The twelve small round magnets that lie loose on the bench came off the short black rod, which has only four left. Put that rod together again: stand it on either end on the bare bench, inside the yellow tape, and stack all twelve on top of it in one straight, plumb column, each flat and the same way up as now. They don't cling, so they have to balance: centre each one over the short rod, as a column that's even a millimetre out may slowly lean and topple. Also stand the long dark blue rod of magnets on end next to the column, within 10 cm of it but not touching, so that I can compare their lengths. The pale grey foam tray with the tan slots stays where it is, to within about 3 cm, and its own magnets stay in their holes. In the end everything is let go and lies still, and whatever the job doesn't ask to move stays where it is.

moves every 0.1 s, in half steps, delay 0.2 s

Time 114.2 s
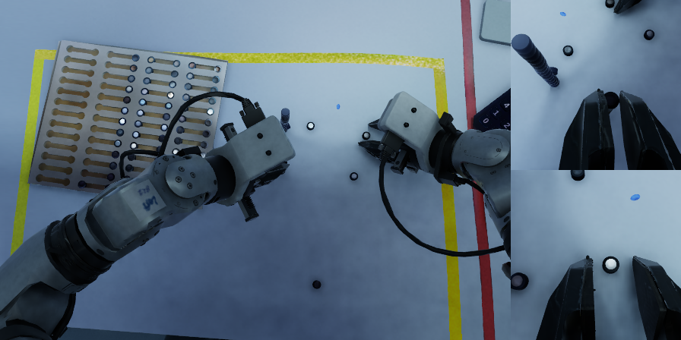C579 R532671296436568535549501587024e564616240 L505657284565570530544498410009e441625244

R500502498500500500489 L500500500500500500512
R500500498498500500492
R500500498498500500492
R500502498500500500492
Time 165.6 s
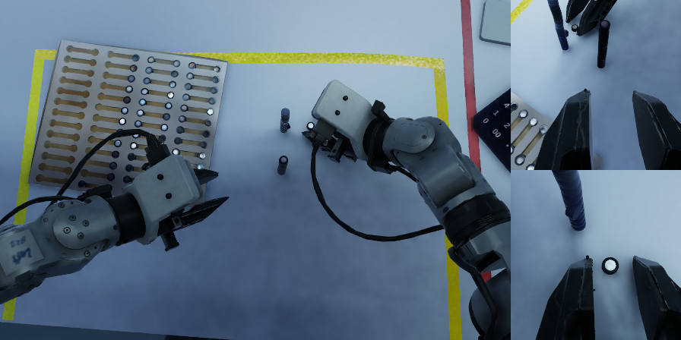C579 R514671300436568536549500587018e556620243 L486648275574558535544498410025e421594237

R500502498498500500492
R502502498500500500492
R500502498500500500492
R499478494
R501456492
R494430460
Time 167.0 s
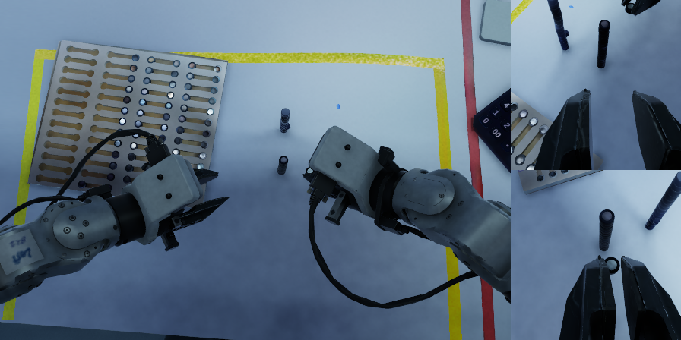C579 R511653280437570533548502587009e571612233 L486648275574558535544498410025e421594237

R499486510507500503492
R499486510507502503492
R499486510507502503492
R499490508
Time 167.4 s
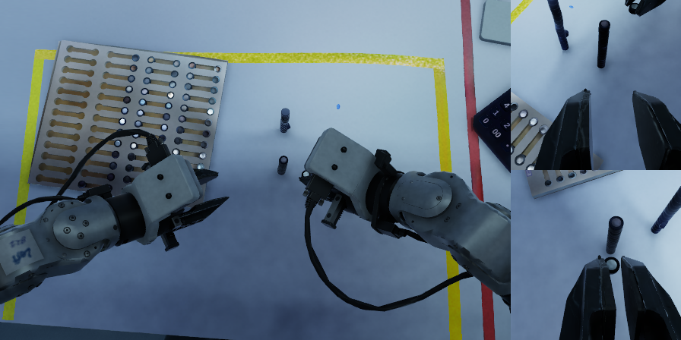C579 R510652279437570533548503587009e570613233 L486648275574558535544498410025e421594237

R499494504
R500496502
hold
hold
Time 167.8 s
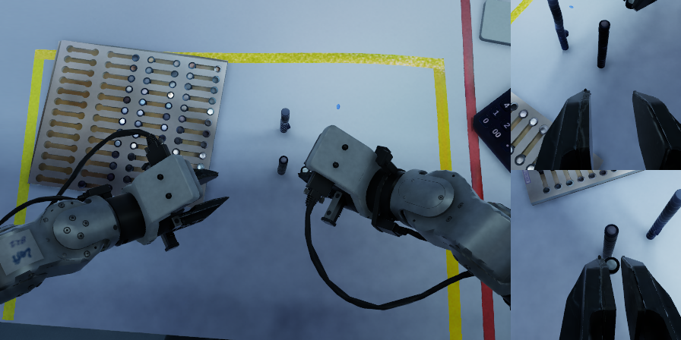C579 R510651280436569534549502587009e570613233 L486648275574558535544498410025e421594237

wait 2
R487502506
R477502511
R476504514
R483508510
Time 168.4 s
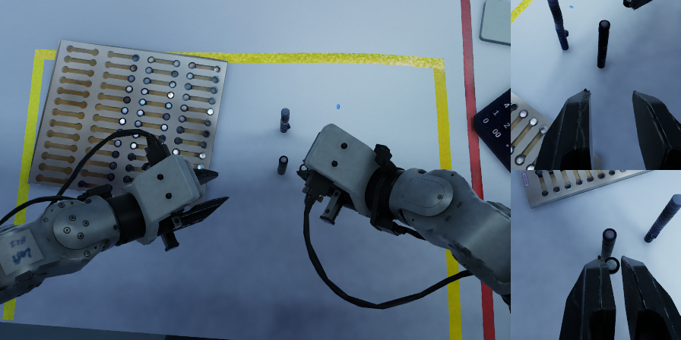C579 R509650280436568535549501587009e570613234 L486648275574558535544498410025e421594237

R485508508
R487508508
R489506508
R491506507
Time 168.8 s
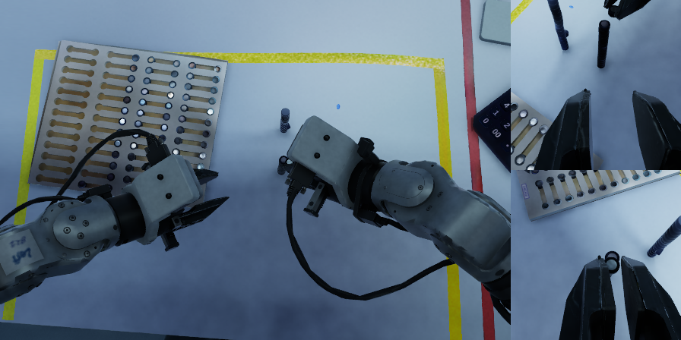C579 R505651282435568535549502587009e567615237 L486648275574558535544498410025e421594237

R493504505
R496508503
R498510502
R498508502
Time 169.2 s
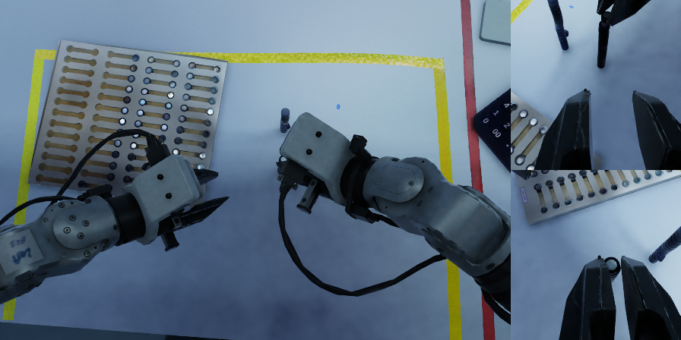C579 R503651283436568534549502587009e565616238 L486648275574558535544498410025e421594237

R498506500
R498504500
hold
hold
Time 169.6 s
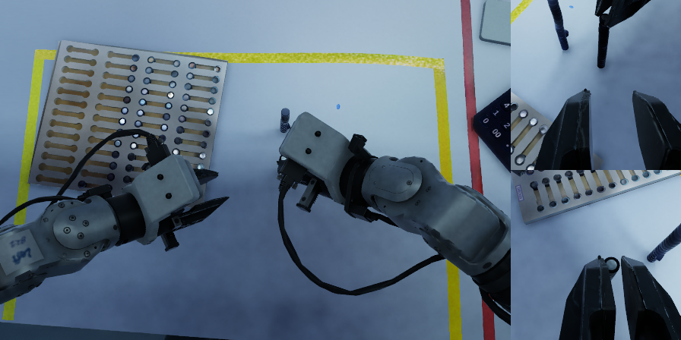C579 R504652284436568535549501587009e565616238 L486648275574558535544498410025e421594237

hold
hold
hold
hold
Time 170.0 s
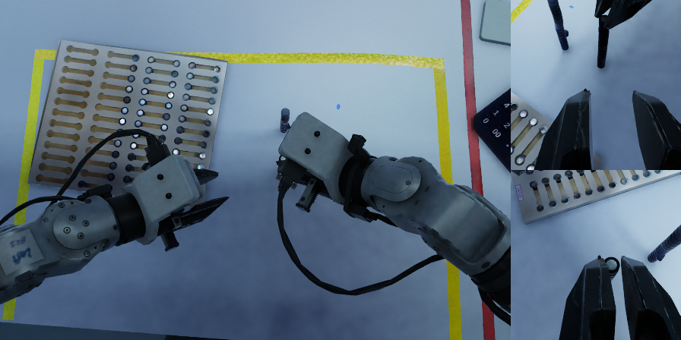C579 R503652284436569535549501587009e565616238 L486648275574558535544498410025e421594237

hold
R500498500500500500517
R500498500500500500517
R500498500500500500512
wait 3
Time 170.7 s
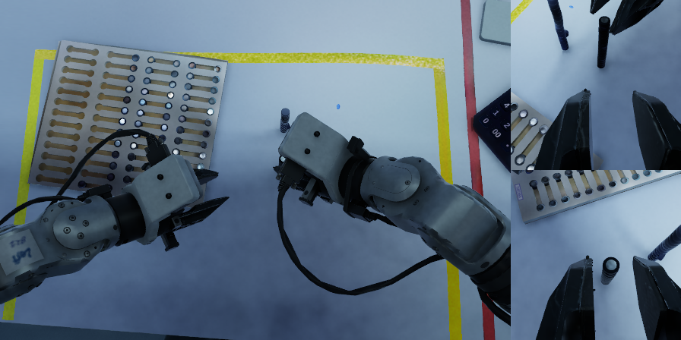C579 R503653284436569535549501587024e565616238 L486648275574558535544498410025e421594237

hold
R513496492
R528494484
R545490473503500506500
R546486467506498511500
R533482475508498513500
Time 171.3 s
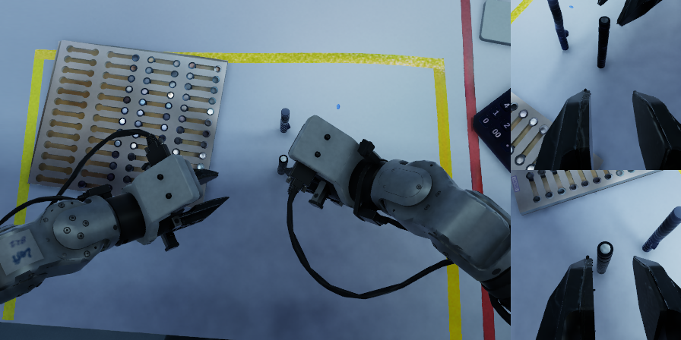C579 R508652282437569536550500587024e568615236 L486648275574558535544498410025e421594237

R524480482508496513500
R522482487508498511500
R527488488507500509500
R521490489507500509500
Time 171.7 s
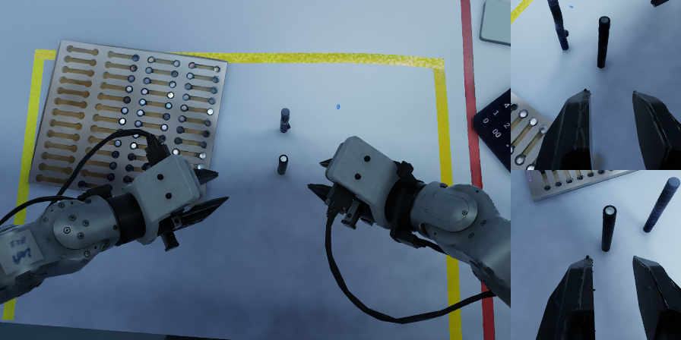C579 R513650278433564537549502587024e573612228 L486648275574558535544498410025e421594237

R517492492505498507500
R515494494505498505500
R515496494
R515500494502502502500
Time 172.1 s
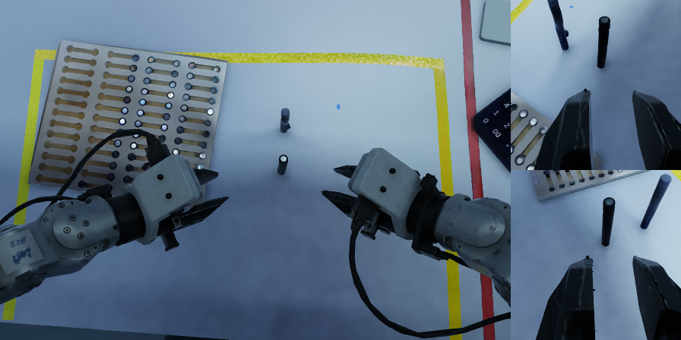C579 R517648276429559539549501587024e576610222 L486648275574558535544498410025e421594237

R515500494
R513500492501500504500
R513500492
R510502497
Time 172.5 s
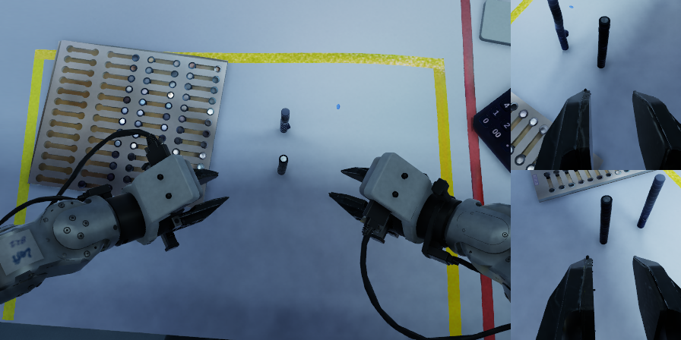C579 R519648275428557540549501587024e577609220 L486648275574558535544498410025e421594237

R508504499
R506506499
R506506497
R506506497
